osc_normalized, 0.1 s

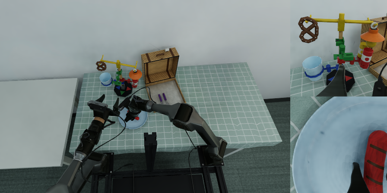R 264 121 24, 18 16 -97, 72 -70 2, 34. L 259 211 256, 94 -32 -16, -33 -94 -5, 69. Camera -155 49 981, 50 -1 -87, -7 -100 -2

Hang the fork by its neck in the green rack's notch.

[0.011, -0.037, 0.044, 0.010, -0.010, -0.024, 0.29, 0.000, 0.000, 0.000, 0.000, 0.000, 0.000, -0.40]
